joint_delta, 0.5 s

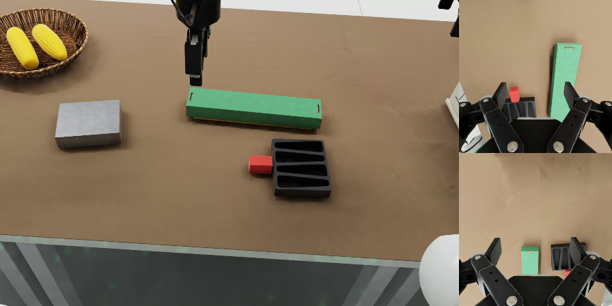R joints -7 -15 3 -117 2 100 90, 472 -405 289, -1 0 -100, -100 6 1, 87. L joints -38 0 -4 -115 -3 115 -124, 432 36 187, 0 0 -100, 100 -6 0, 84. Camera -246 -17 721, 66 -1 -75, 3 -100 4

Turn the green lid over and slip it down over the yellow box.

R500500500500500500500501 L497501501499500500499501
